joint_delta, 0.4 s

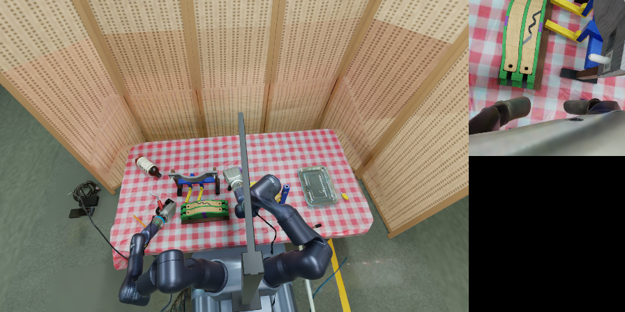R joints 133 -82 -15 -105 35 57 -19, 423 40 197, 1 40 -92, 98 17 8, 37, tips -11 90 122, -27 120 149, -30 76 98, -43 78 82, -58 81 72. L joints 7 -108 -80 -74 -110 32 -7, 398 411 43, 54 63 -56, 49 -78 -40, 19, tips -3 92 115, 16 110 145, 17 78 90, 32 83 76, 51 85 69. Camera -151 23 1282, 56 -2 -83, -7 -100 -2

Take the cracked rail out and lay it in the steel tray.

R564462569518629544503504t500500500i500500500l500500500 L503527517476539492529481i500500500
